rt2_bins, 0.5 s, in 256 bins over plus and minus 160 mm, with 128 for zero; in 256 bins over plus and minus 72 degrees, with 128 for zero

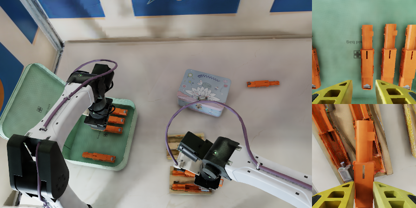R 158 -66 66, -1 6 -100, 95 -30 -3, 18. L 329 288 94, -1 18 -98, 99 -13 -3, 24. Camera 11 7 856, 45 11 -89, 5 -99 -10

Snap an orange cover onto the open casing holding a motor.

0 118 140 115 130 125 143 247 128 128 128 128 128 128 192
